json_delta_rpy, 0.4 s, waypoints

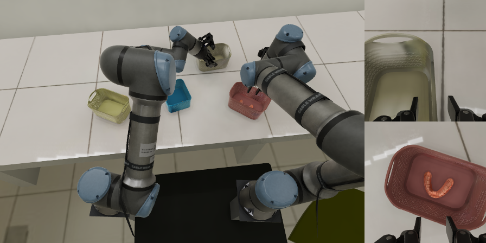R 443 -299 170, 2 11 -99, -23 -97 -12, 35. L 715 -147 74, 20 -64 -74, -97 -23 -7, 40. Camera -160 -6 940, 49 3 -87, 3 -100 -1

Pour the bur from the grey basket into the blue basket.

{"right": {"position": {"x": -2.3, "y": -2.0, "z": 5.4}, "rotation": {"roll": 0.1, "pitch": -0.1, "yaw": -0.2}, "grip": 0.39}, "left": {"position": {"x": 0.9, "y": -0.1, "z": -2.7}, "rotation": {"roll": 0.1, "pitch": 0.0, "yaw": 0.1}, "grip": 0.01}}
